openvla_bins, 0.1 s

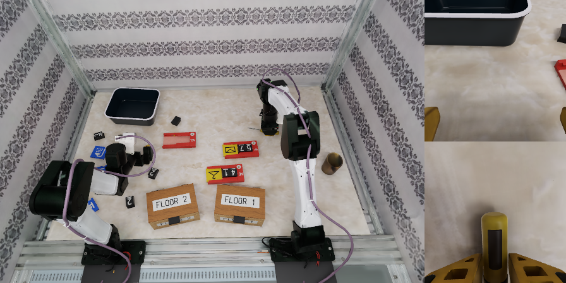R 242 -45 1074, 17 55 81, -17 83 -53, 17. L -302 21 1005, 5 -50 87, 100 3 -4, 93. Camera 893, -3 -56 -83

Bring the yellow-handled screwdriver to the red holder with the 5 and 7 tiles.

128 128 128 128 128 128 4 128 128 128 128 128 128 255
